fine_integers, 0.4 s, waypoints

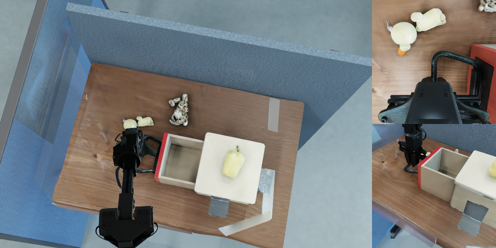R 338 103 34, 4 0 -100, 3 -100 0, 9. Camera 100 -92 1372, 25 7 -97, 26 -97 0
33804,10305,3391,31388,400,623,856

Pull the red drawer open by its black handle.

33542,10954,3371,31467,292,417,0
